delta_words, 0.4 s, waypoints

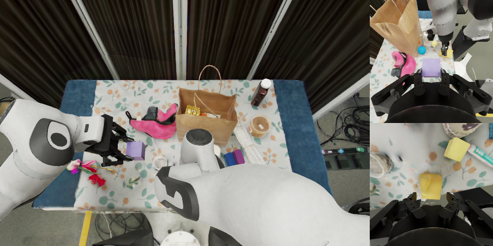R 0 825 75, -9 94 -33, 96 -1 -28, 85. L -188 653 185, 56 83 0, 1 -1 -100, 45. Camera 883, -1 92 39, 100 1 0

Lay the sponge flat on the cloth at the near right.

R left 2 down 35 near 8 tipaway 0 open 1 L close 19
